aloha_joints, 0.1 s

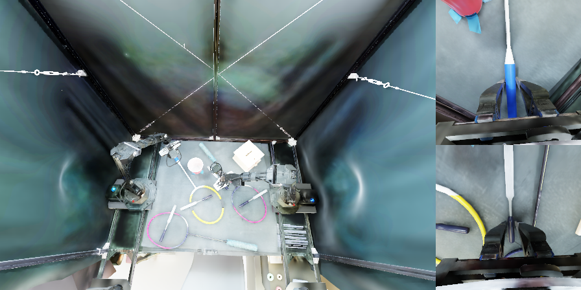R joints -10 19 21 -11 42 49, 87 -65 15, 14 12 -98, 64 -77 0, 17. L joints 66 16 28 -20 56 131, 276 284 17, -26 -21 -94, -60 80 -1, 23. Camera -234 -14 1242, 45 -1 -89, 2 -100 2
[1.152, 0.279, 0.493, -0.351, 0.973, 2.290, 0.39, -0.167, 0.336, 0.359, -0.196, 0.727, 0.864, 0.29]

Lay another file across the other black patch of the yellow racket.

[1.152, 0.279, 0.493, -0.351, 0.973, 2.290, 0.00, -0.149, 0.293, 0.324, -0.190, 0.817, 0.907, 0.00]
